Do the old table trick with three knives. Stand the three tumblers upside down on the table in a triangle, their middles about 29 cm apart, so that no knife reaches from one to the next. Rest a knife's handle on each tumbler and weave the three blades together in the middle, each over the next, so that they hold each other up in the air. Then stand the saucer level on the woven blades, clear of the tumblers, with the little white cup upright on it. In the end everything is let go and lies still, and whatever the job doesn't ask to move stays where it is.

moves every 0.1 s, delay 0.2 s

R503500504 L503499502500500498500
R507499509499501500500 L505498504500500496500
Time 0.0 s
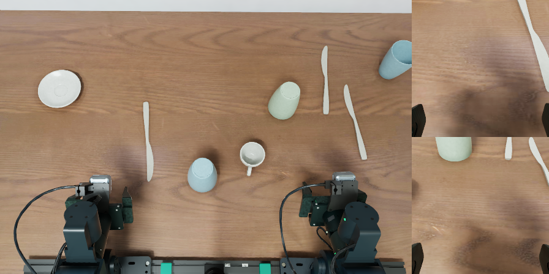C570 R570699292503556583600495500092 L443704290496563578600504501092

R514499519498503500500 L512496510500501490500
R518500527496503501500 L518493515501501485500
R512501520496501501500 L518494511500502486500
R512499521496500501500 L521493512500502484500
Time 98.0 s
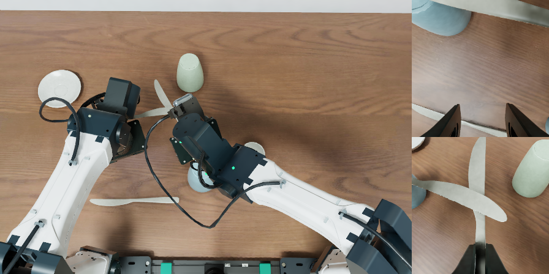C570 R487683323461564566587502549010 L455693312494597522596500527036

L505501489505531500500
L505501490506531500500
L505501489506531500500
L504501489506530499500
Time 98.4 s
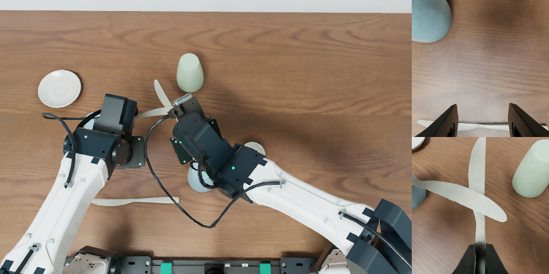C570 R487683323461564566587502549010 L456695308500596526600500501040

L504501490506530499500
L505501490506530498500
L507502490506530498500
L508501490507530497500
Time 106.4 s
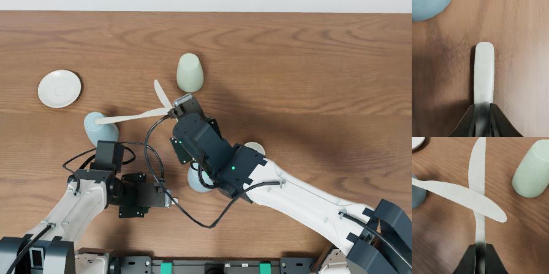C570 R487683323461564566587502549010 L471719287551586503499504400013

L500473516517499499490
L500480512512499499490
L500484509510499499490
L500489507507500499490
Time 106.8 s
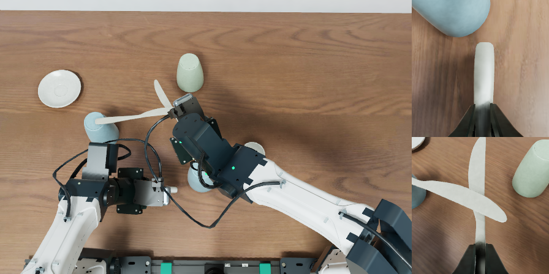C570 R487683323461564566587502549010 L471710292552583521499525403013

L500491506505500499490
L501494505503500499490
L501494504503500499490
L501494504503500499490
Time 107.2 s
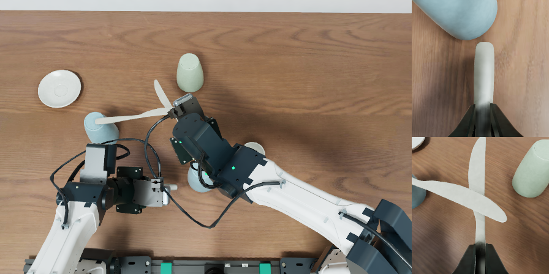C570 R487683323461564566587502549010 L471709292552582523499528404013

L501494505503500499490
L501494504503500499490
L501494504503500499490
L501495504
L501497503
L501498502
L500498501
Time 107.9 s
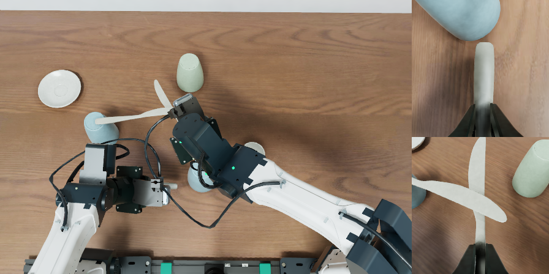C570 R487683323461564566587502549010 L471708293552582525499530405013

L500498501
L500498501
hold
hold
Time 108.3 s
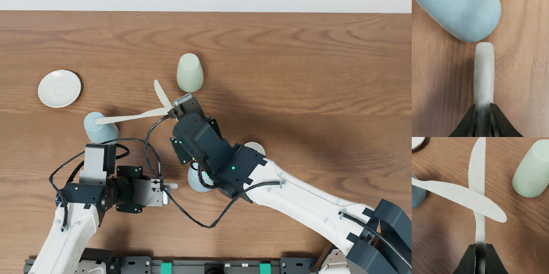C570 R487683323461564566587502549010 L471708293553581525499530405013

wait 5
L497495504500498500490
L494491507500497500490
L488481514499493500490
L483474519498490500490
L478467527497487500490
L475465530495485499490
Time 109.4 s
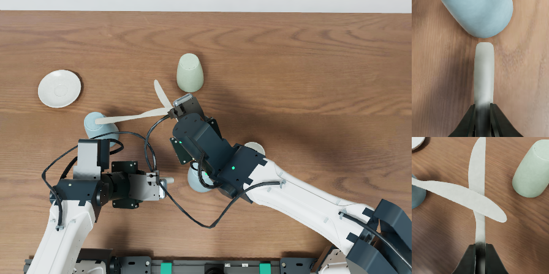C570 R487683323461564566587502549010 L467701297551581529506530405013

L476465534494483499490
L477466536493482499490
L480469539491481499490
L480472542490479500490
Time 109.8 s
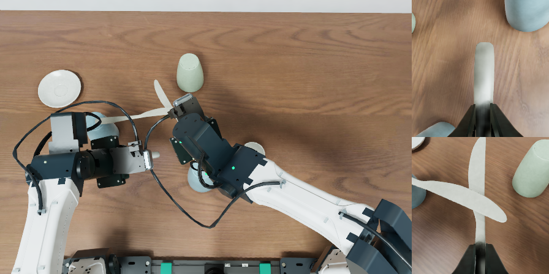C570 R487683323461564566587502549010 L461689307548581534519528406013

L484479542490479500490
L487485540490480500490
L490492533490482500490
L494495534489482500490
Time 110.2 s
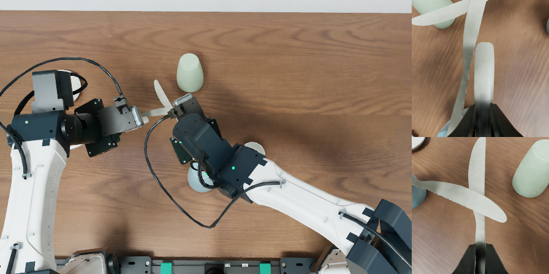C570 R487683323461564566587502549010 L456676322543583537535523409013

L498497536489482500490
L501499536490483500490
L505504536490482500490
L508507538489481500490
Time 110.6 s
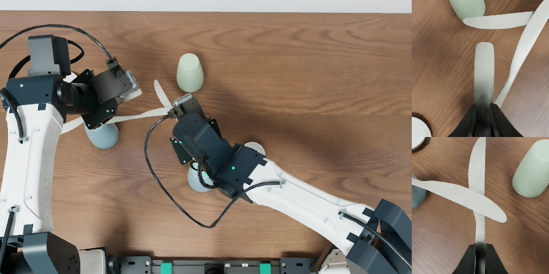C570 R487683323461564566587502549010 L454671334537585538550516415013

L509509536489482500490
L512514536489482500490
L514517536490481500490
L515518534490482500490
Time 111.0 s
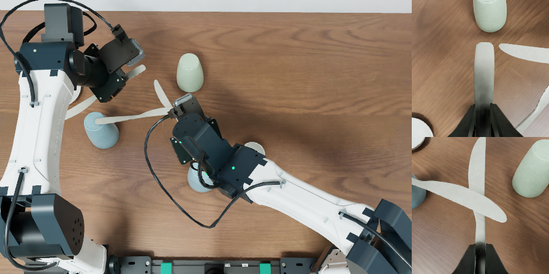C570 R487683323461564566587502549010 L457670348533587537564509424013

L518522531490481500490
L521525530490480501490
L522526527491481501490
L521530523491482501490
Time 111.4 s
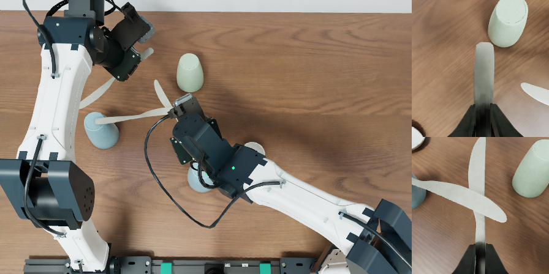C570 R487683323461564566587502549010 L463672360529589536575503434013

L518531518491483502490
L515530515492485502490
L511525510494488502490
L507525506495491503490
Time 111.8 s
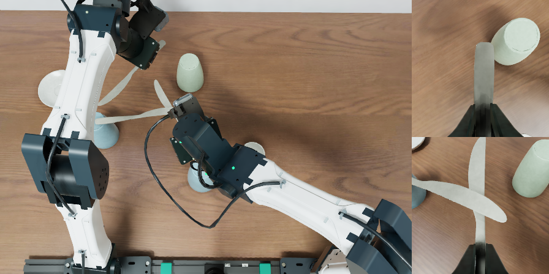C570 R487683323461564566587502549010 L470678366525591534583498445013

L505524505497493503490
L505525505497495503490
L504529501496496503490
L503531498494497504490
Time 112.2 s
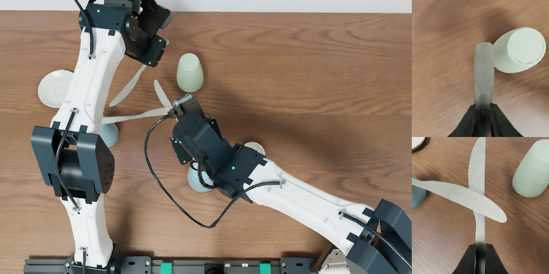C570 R487683323461564566587502549010 L471680368524590535587497450013

L503534496494498504490
L503533496494498504490
L502535495494498504490
L502531495494498504490
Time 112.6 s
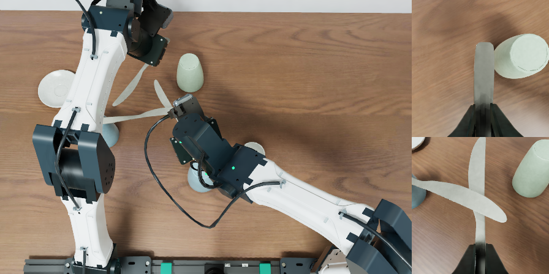C570 R487683323461564566587502549010 L471682370523590537587497452013

L502528494494499504490
L502524495495499504490
L502525495495499504490
L503524495495499504490
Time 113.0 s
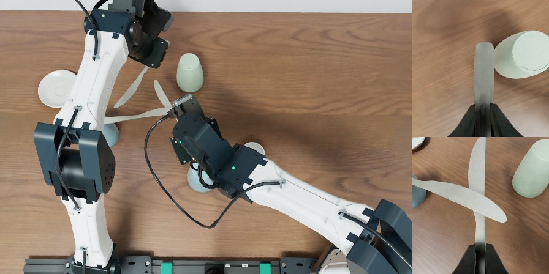C570 R487683323461564566587502549010 L471684369523590536588497452013

L503523495495499504490
L502519496495499503490
L500514498497499502490
L498508499
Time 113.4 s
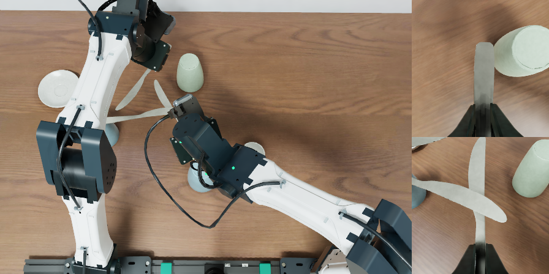C570 R487683323461564566587502549010 L472688369521592534588497452013

L499502500
hold
hold
hold
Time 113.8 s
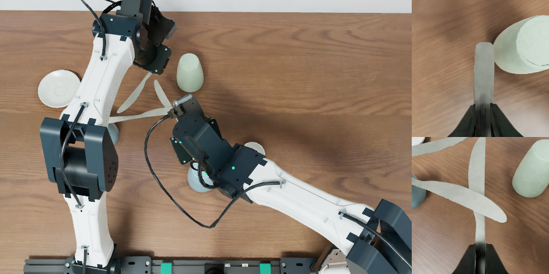C570 R487683323461564566587502549010 L472690368520593532588498453013

L502499500
L503498499
L506498497
L508498495
L510497493
L511495492500500500490
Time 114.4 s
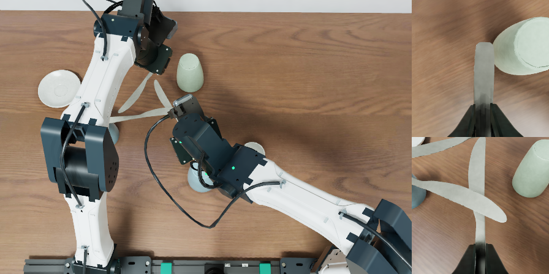C570 R487683323461564566587502549010 L473690368520593532588498453013

L512492492499500501490
L513490492499499501490
L513489492499499502490
L513487495500499502490
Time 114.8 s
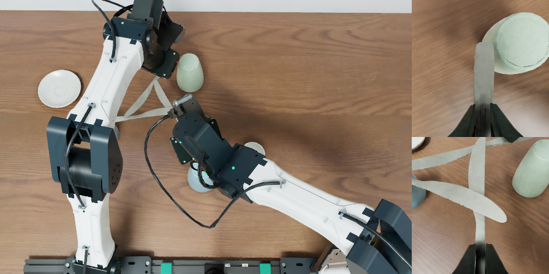C570 R487683323461564566587502549010 L477692365519594529588497452013

L511486497
R500501500 L510487499501499501490
R500502500 L507489499
R500503500501499501492 L506490501
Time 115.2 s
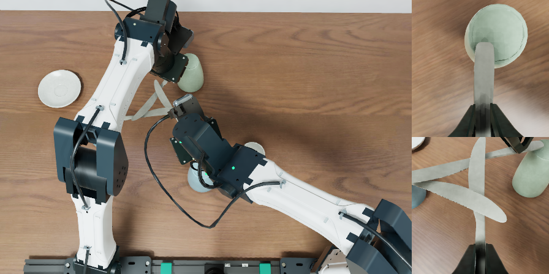C570 R487683323461564566587502549010 L481692362517595525588497452013

R500505499 L504493502503499499490
R501508498 L502494502503499499490
R503511497 L501496501503499499490
R502511498500500499492 L500497498503500499490
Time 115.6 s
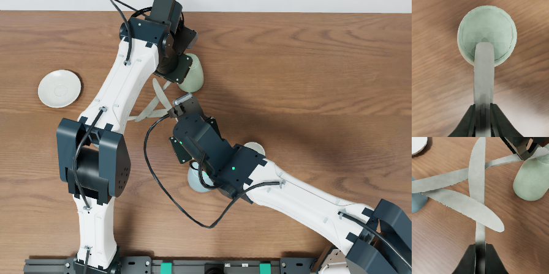C570 R487683323460563567587503549010 L483691362517595526588498452013

R502511498 L500496498503500499490
R501511498501500500492 L499492497504500498490
R502512498 L499492496503500498490
R502512498 L499492495503500498490
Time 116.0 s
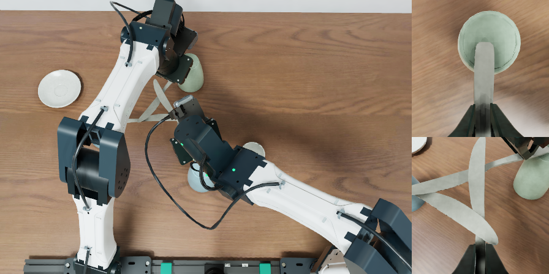C570 R487684323460562567587504549010 L483694363518594529588498453013

R501511498 L499493495
R501511498501500499492 L499493495
R501511498 L499493495502500498490
R502511498 L499494495503500498490
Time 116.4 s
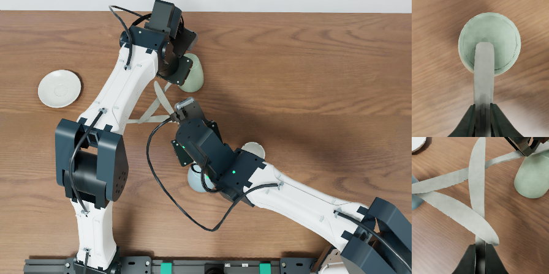C570 R487686323459561568587504549010 L483694363518593531588498453013

R502511498 L499494495502500498490
R502510499501500499492 L499494494502500498490
R502510499 L499495495502500497490
R502511499502500499492 L499495494502500497490
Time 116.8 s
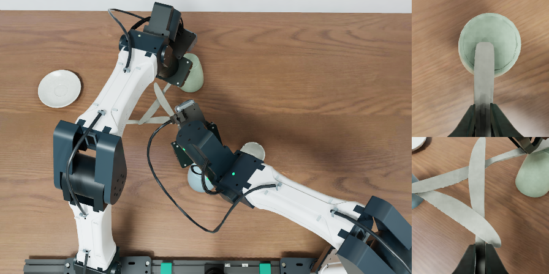C570 R487688323459561568587504549010 L483694363519592533588499453013

R501510499 L499495494501500497490
R501509499 L499495494501500497490
R502509499 L499495495501500497490
R502509499502500499492 L499496495501500497490
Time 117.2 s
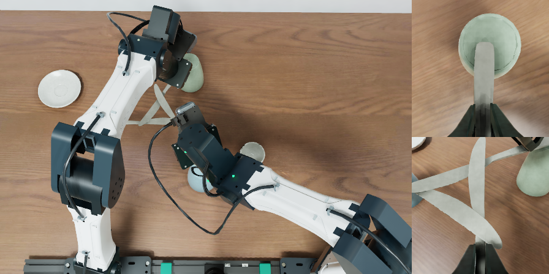C570 R487690323458560568587504549010 L483695363520591536588499453013

R502509499 L499496494501501497490
R502509499 L499496495501501497490
R502507499 L500496495
R502507499 L500496495
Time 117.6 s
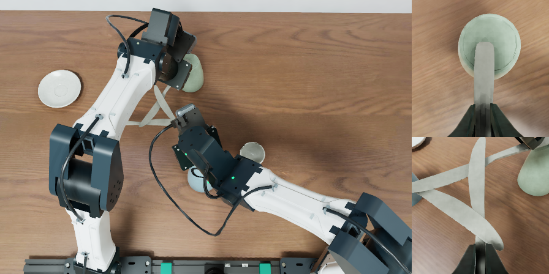C570 R487691323458559569587504550010 L484695362521590538588499453013

R503506499 L500496495
R503506499 L500496495
R503506499 L500496496
R503505500 L499496498
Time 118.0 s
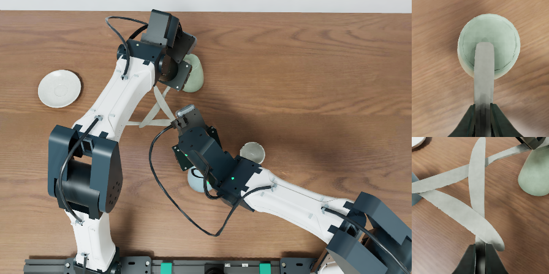C570 R487692323457559569587504550010 L484695362522590538588498452013

R503505500 L498496500
R502504500 L497496501
R502503500 L497496501
R501502500 L497496501
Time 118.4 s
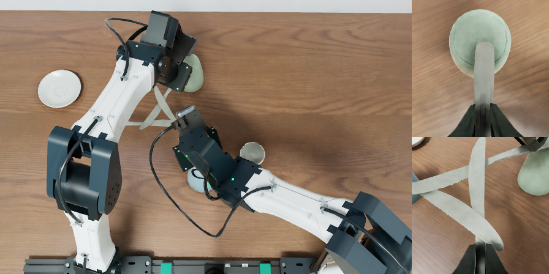C570 R487692322458558569587503550010 L485695361524590536587496452013

L498496501
L498496501
L499496502
L499497502
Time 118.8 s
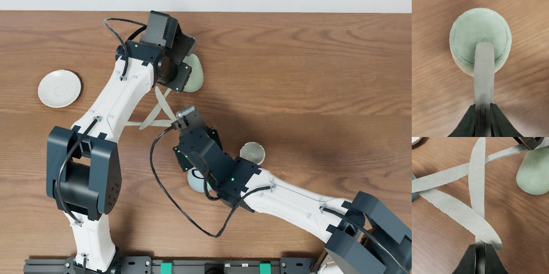C570 R487693323458558570587503550010 L484695361524590536588496452013

L499497502
L499497502
L499497502
L499497502
L500497502
L500498501
L500498501
L500498501
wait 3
R500501499500500500522 L500499501501500500518
R500501499500500500522 L500499501501500500518
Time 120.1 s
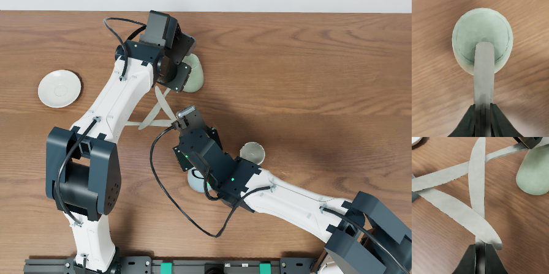C570 R487693323458558570587503550010 L484694361523590537588497452013

R500500499500500500515 L500500501501500500514
R499497500 L500505500
R499497500 L500509499
R499497501 L500509498
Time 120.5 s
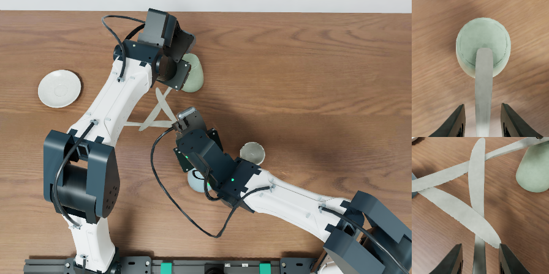C570 R488694322459559569587502550030 L484692361524589539588498452029

R499497501 L500509498
R499497501 L500508498
R499492501 L500502499
R499488501 L500495499
R499477501 L500482501
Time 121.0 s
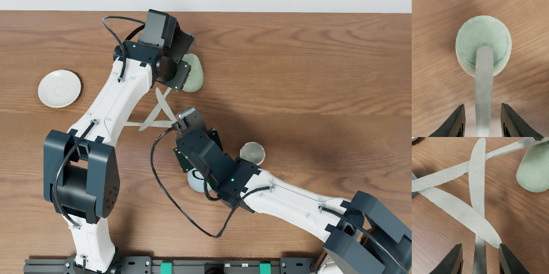C570 R488694322459559569587502550030 L484692361524589539588498452029

R497463502 L501468504
R505454500501500503507 L493464509501494497500
R514452497499501503507 L483473507499487494500
R525468494496501501515 L475489502495482492500
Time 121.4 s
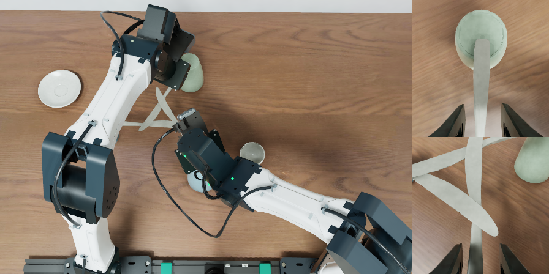C570 R489694321462564567587500550032 L483688360523590536588497452029

R530483496494501500512 L474494499495480491500
R527491499494500501506 L483494498496483491500
R529500495492500499511 L484496493496484490500
R534507490490499497511 L483497490496483489500
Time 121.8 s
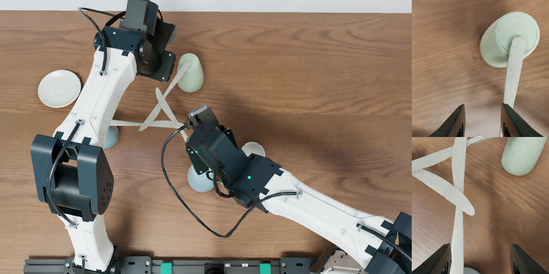C570 R499687319467569564588499547048 L473686361520591536595492469029

R530508490490499497506 L485496491497484489500
R531507491491499498512 L484495493498483489500
R533508490490499497511 L483496493498482488500
R531507490491499497505 L485496493498484489500
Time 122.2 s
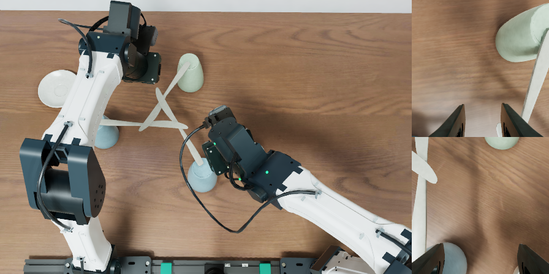C570 R510691316472578556589499546064 L466688359520592535598484486029

R530507490491498498512 L484497493498483488500
R533509489490498497512 L484497493499482488500
R530508490491498498506 L486496493499484489500
R528507490491498498508 L482497493499482487500
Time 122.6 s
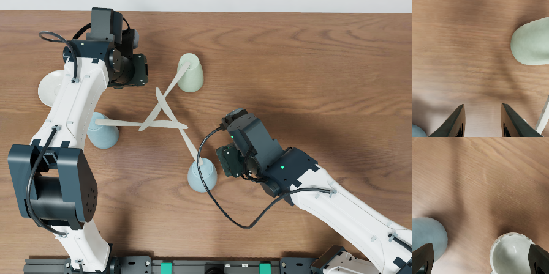C570 R520694314478585548589498545078 L459690357521591536597477501029

R529508489490498498508 L479498493499480486500
R525507490492498498507 L475500491499478485500
R517504492494498500500 L474500490500477484500
R507500494497497501500 L475500490501477484500
